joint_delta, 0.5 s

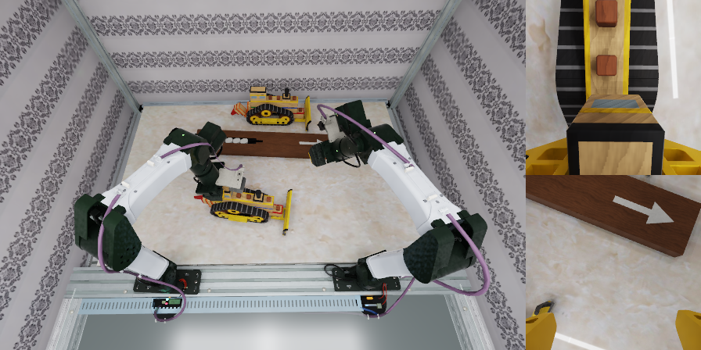R joints 17 83 78 -54 -1 -2, 341 -194 203, 48 17 -86, 34 -94 0, 77. L joints -25 90 78 -73 14 70, 238 134 147, -6 -24 -97, -99 15 2, 31. Camera -102 2 848, 49 1 -87, -1 -100 -1

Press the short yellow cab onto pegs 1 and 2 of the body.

R500500500500500500501 L501500502513500506469
